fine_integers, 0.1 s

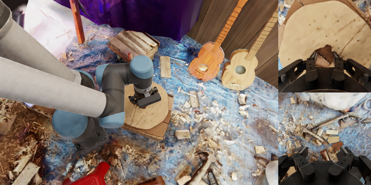R 331 -257 422, 1 -2 -100, -66 -75 1, 85. L 304 248 162, 3 -5 -100, -99 14 -4, 42. Camera 138 8 864, 22 38 -90, 87 -49 1
33105,-25677,42233,29282,-11043,248,8499,30410,24776,16232,20499,-23714,881,4173

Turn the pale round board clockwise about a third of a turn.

33096,-25674,42220,29282,-11043,242,8500,30415,24556,16238,19110,-24814,900,4146
